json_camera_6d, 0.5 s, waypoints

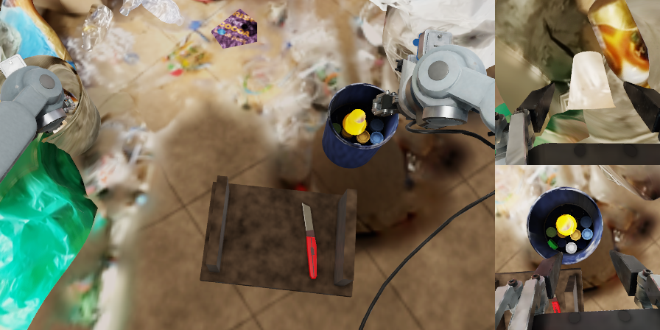R 280 -97 1005, 2 7 100, 99 13 -3, 57. L -438 -99 1146, -28 5 96, 80 -53 27, 78. Camera 1192, 0 -32 -95
{"right": {"position": [0.280, -0.097, 1.005], "rotation": [0.130, -0.989, 0.067, 0.991, 0.128, -0.032], "gripper": 0.057}, "left": {"position": [-0.438, -0.099, 1.146], "rotation": [-0.524, -0.845, -0.108, 0.804, -0.532, 0.265], "gripper": 0.078}}

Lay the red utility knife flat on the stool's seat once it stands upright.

{"right": {"position": [0.280, -0.097, 1.005], "rotation": [0.129, -0.989, 0.067, 0.991, 0.127, -0.032], "gripper": 0.057}, "left": {"position": [-0.403, -0.111, 1.043], "rotation": [-0.515, -0.853, -0.086, 0.815, -0.518, 0.259], "gripper": 0.079}}
